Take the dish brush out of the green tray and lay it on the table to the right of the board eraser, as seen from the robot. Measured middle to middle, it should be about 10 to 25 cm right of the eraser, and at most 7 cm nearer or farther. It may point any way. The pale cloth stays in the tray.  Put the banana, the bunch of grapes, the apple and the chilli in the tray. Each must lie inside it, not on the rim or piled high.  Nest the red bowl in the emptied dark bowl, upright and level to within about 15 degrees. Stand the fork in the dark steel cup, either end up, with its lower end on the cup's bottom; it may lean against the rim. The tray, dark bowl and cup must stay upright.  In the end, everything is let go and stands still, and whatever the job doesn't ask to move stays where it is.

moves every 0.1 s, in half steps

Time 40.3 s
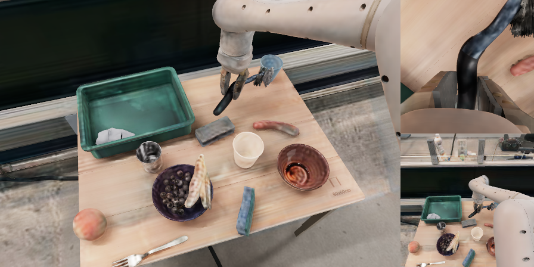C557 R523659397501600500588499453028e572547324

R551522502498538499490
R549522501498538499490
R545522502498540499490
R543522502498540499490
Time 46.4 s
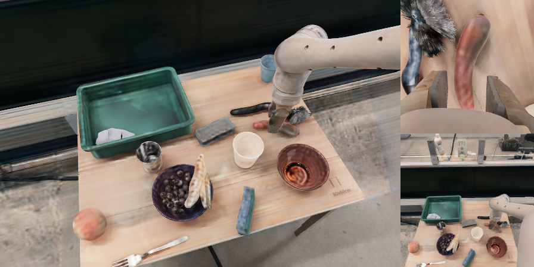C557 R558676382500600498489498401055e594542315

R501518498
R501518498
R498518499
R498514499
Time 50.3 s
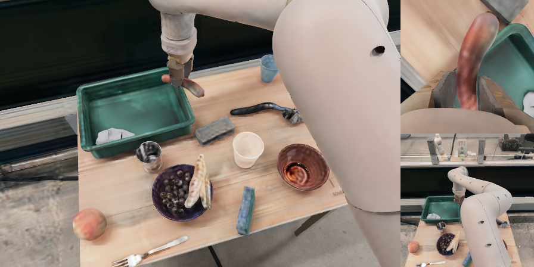C557 R482648403498600501461500408030e541550327

R421500513500506500490
R423512514500508500490
R424524512499512502490
R438544507499510502490
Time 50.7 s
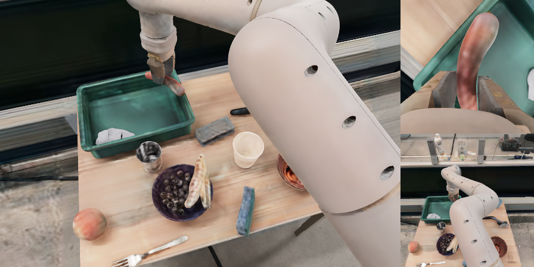C557 R468651407498600502455501411030e529559329

R448558506500508500490
R461566506
R468570503500504500490
R484546500
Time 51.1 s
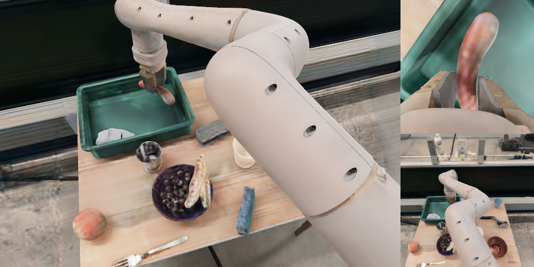C557 R462663408498600502451501413030e522569331

R492538498
R496538501
R496542499
R499526498
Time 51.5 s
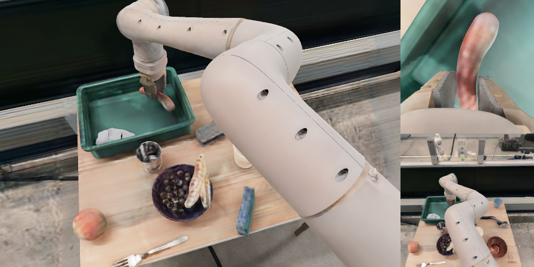C557 R461670408498600502451501413030e521573331

R498522499
R498520499
R498522499
R498516499
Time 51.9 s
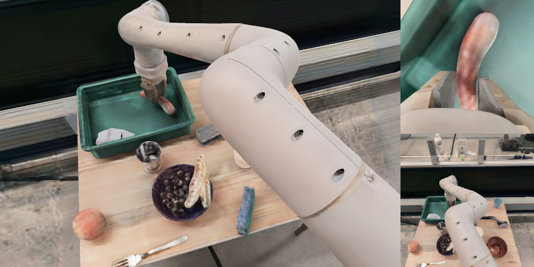C557 R461675408498600502451501413030e520575332

R500514500
R498512501
R498512499
R500512500
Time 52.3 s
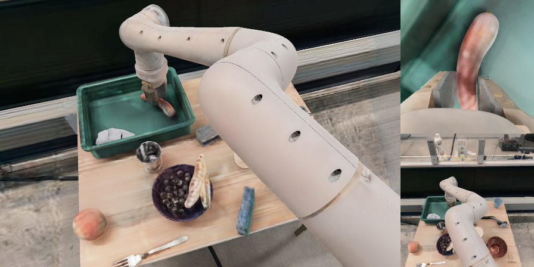C557 R461677408498600502451501413030e520577332

R500506500499500502521
R500502500498500501521
R502500501498500499517
hold
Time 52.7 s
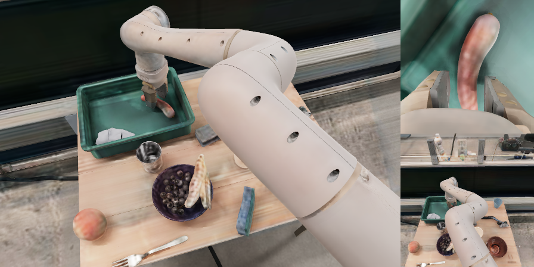C557 R461678408498600502451500413049e520578332

hold
R498496501
R498496501
hold
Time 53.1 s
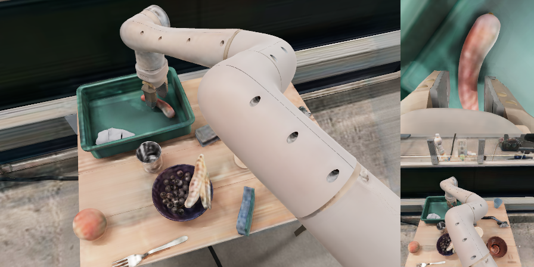C557 R461678408498600502451500413049e520578332

hold
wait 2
R500472500500496500500
R500444500500492500500
R498442499501478502500
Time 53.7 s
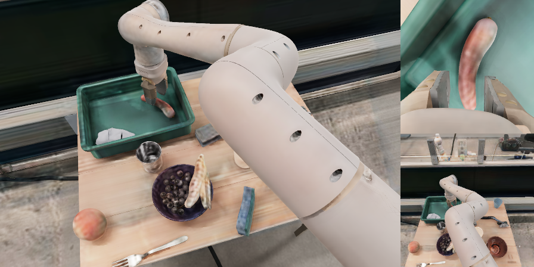C557 R461672408498600501457500410049e521575332

R499456498501466502500
R508470486500464500506
R516474480501464498506
R520470466500462500508
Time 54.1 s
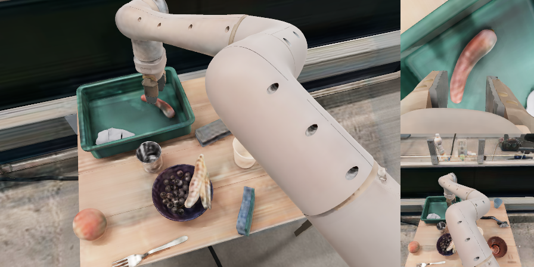C557 R462667404499600500483500401055e523568331

R524466459500462500505
R531460450502466501506
R529460448502468501500
R532458445499470502505
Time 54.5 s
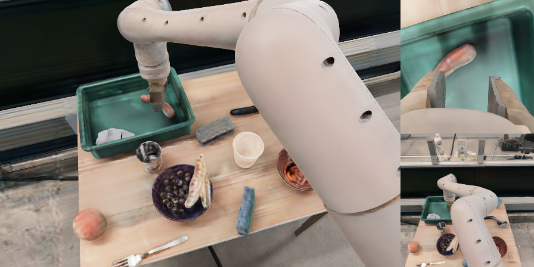C557 R466662392499600500510500400062e532554328

R532462447501474502500
R534464445502478501505
R533464443502478501500
R532464445502474501505
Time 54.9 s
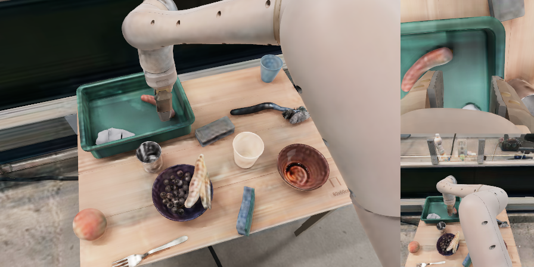C557 R471656380499600500528500404068e541543323

R535466443500474500500
R533470443500470500506
R533472443502466501500
R533474443502466501506
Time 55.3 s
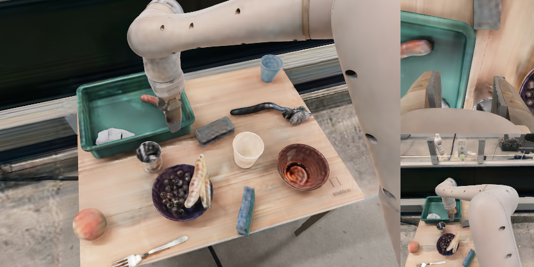C557 R477652367500600499550499413075e550535319

R533476443502466501500
R533480441502466501507
R534482439500464500505
R535486441500462500507
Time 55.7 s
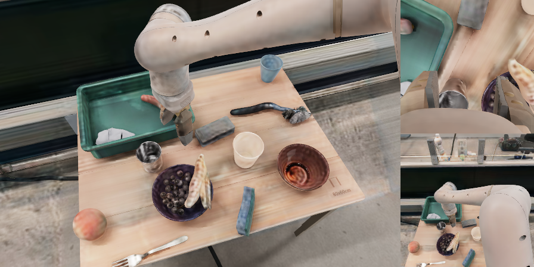C557 R483649354500600499572499430083e558528314

R533488441502462501505
R533492441502462501500
R533494443500462500500e541484478
R532500445500464500500e538488482
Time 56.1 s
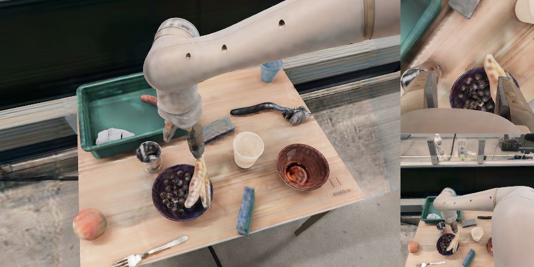C557 R488648341500600499589499454086e564525309

R534506445500464500500
R523502469502480501500
R520502474502482499500
R517506468502476501500
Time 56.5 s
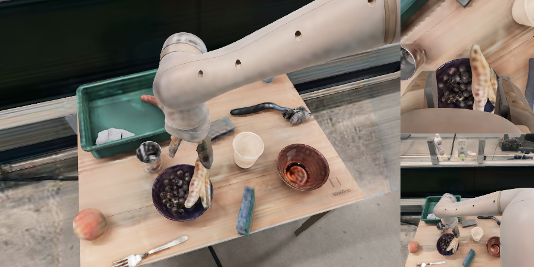C557 R492650332501600500596499471086e568523307

R518508466500476500500
R513504483500488500500
R510504486500490500500
R509504484502488501500
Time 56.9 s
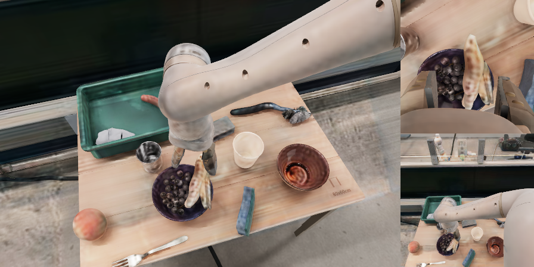C557 R494651328501600499598499482086e570522306

R511506484502488501500
R508504486500490500500
R508504488500492500500
R508504488500492500500
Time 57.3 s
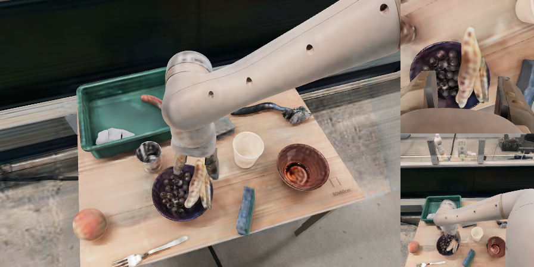C557 R495652325501600499599498489086e570521305

R509504490500492500500
R507502491502492501500
R504500495
hold
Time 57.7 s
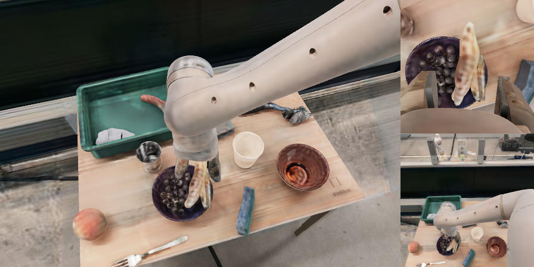C557 R496653323502600500600498493086e571521305

hold
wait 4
R502520501
R502536501
R502538499
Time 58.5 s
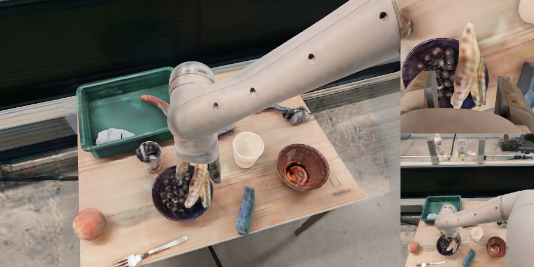C557 R497656323501600501600499493086e570522306

R501532498
R501528498
R501524498
R501520498
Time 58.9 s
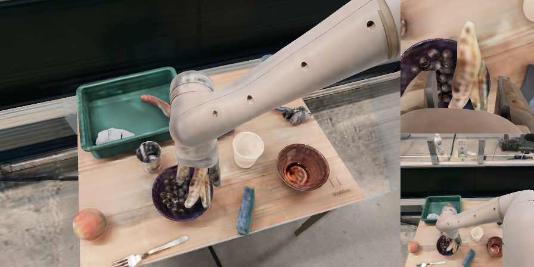C557 R497661323501600500600499493086e569525308

R500518500
R500516500
R501516498
R501514498
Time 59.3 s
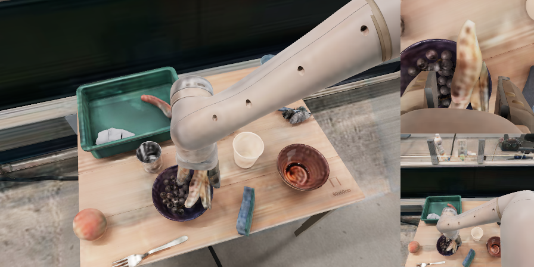C557 R497664323501600500600499494086e568526309

R500510500498500499460
R498504499498500499460
R498502499500500500460
R498502499500500500460
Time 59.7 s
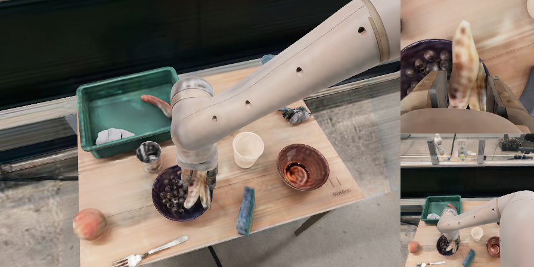C557 R497664323501600500600499494056e568526310

R498500499500500500460
R498500499500500500460
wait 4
R493476509
R487452517
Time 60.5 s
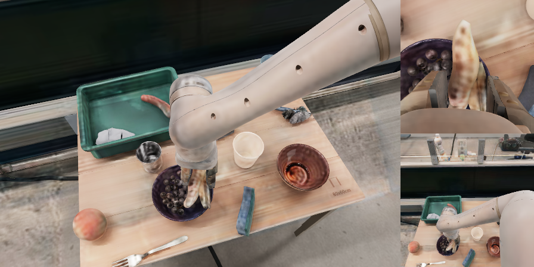C557 R496662324501600499600498494056e567526310

R471454537502498501490
R461468549
R455480550500496500490
R455484550500494500490
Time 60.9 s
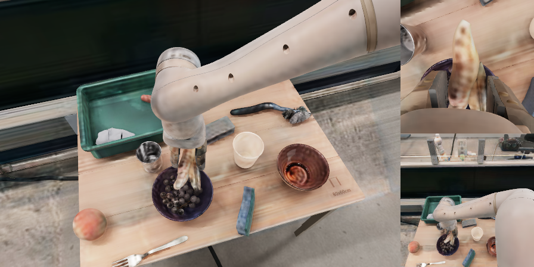C557 R490656332501600500600499496056e565526310

R454488552500494500490
R454490552
R454492552500496500490
R454494552
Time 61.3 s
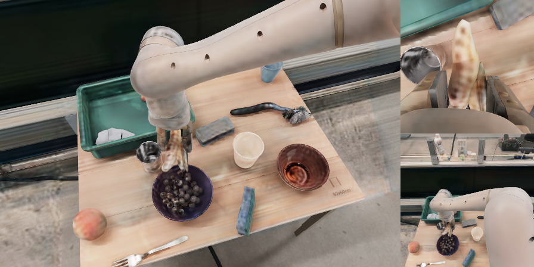C557 R480652345501600501600499499056e558530314

R454496552500496500490
R453496549500494500490
R453496549
R452498551498496499490
